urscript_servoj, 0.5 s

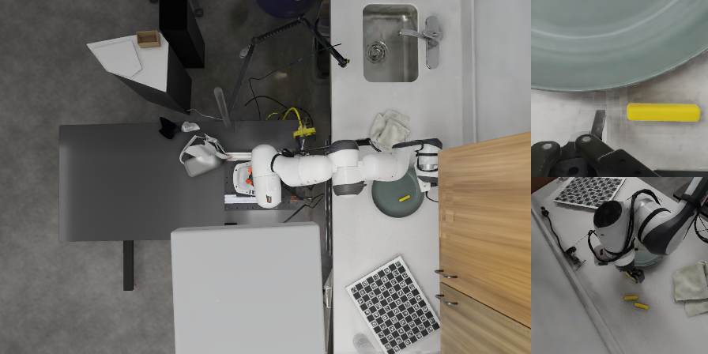R joints 6 50 -6 -73 6 124 -15, 751 22 16, 0 0 -100, -24 97 0, 83. Camera -26 -46 2010, 1 2 -100, 100 -1 1
servoj([0.1040, 0.8770, -0.1083, -1.2774, 0.1013, 2.1561, -0.2594])
rq_move(15)

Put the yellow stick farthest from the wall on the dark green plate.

servoj([0.1057, 0.8695, -0.1073, -1.2873, 0.0998, 2.1571, -0.2604])
rq_move(17)
